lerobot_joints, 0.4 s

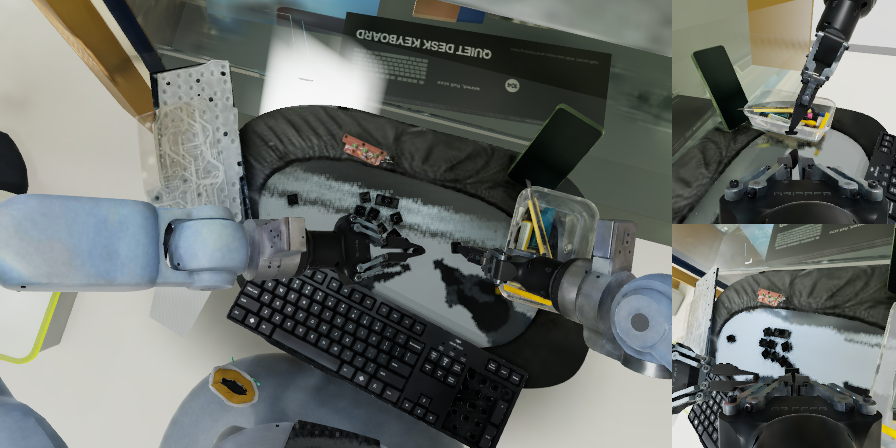R joints 20 17 -84 117 117 -25 6, 364 -118 100, 21 63 -75, 27 -77 -58, 4. L joints -2 -36 79 -114 -53 -1 -1, 347 -55 98, 27 -84 -47, -95 -31 0, 9. Camera 179 16 1095, 18 4 -98, 24 -97 0
{"right_j1.pos": 20.0, "right_j2.pos": 16.8, "right_j3.pos": -83.9, "right_j4.pos": 117.0, "right_j5.pos": 116.9, "right_j6.pos": -24.9, "right_j7.pos": 5.9, "right_grip.pos": 4, "left_j1.pos": -2.0, "left_j2.pos": -35.7, "left_j3.pos": 78.8, "left_j4.pos": -114.1, "left_j5.pos": -53.3, "left_j6.pos": -1.3, "left_j7.pos": -1.2, "left_grip.pos": 9}

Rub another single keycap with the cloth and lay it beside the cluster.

{"right_j1.pos": 18.9, "right_j2.pos": 17.5, "right_j3.pos": -84.4, "right_j4.pos": 110.3, "right_j5.pos": 107.5, "right_j6.pos": -27.4, "right_j7.pos": -10.7, "right_grip.pos": 0, "left_j1.pos": 2.3, "left_j2.pos": -42.1, "left_j3.pos": 74.9, "left_j4.pos": -109.3, "left_j5.pos": -52.8, "left_j6.pos": 0.6, "left_j7.pos": -2.4, "left_grip.pos": 0}
